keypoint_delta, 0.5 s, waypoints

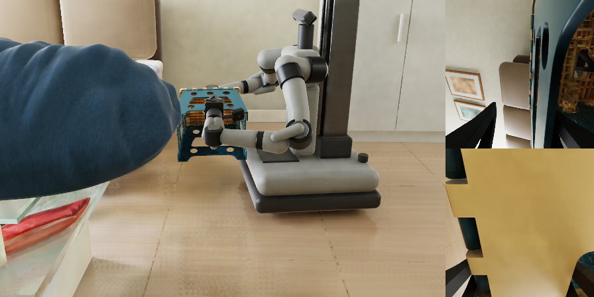R -50 583 1937, 0 31 -95, -2 -95 -31, 66. L -32 450 1745, -1 -27 96, 0 96 27, 45. Camera 878, 0 34 94, 100 0 0

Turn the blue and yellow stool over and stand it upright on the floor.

R499498500499458485501534513 L514504464473529498472516508
